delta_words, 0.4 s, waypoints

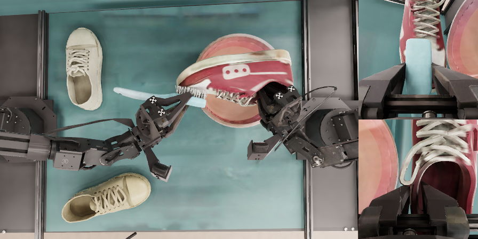R 191 631 103, -50 33 80, -8 -94 34, 11. L 19 584 59, 83 13 54, 4 96 -28, 31. Camera 854, 0 100 3, 100 0 0

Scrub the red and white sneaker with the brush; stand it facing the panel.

R left 2 up 3 near 1 ccw 1 tipleft 1 close 11 L left 6 down 64 away 14 tipaway 10 ccw 1 close 31
